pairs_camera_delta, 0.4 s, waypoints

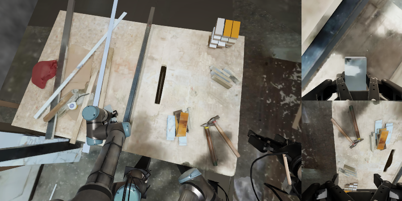R 402 122 471, 11 -24 96, -99 -14 8, 87. L -280 124 941, 5 21 98, -89 45 -5, 51. Camera 935, -7 -23 -97

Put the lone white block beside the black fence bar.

L: position x=-3 y=-12 z=-48 rotation rx=-0.1 ry=+0.0 rz=+0.0 grip=-41
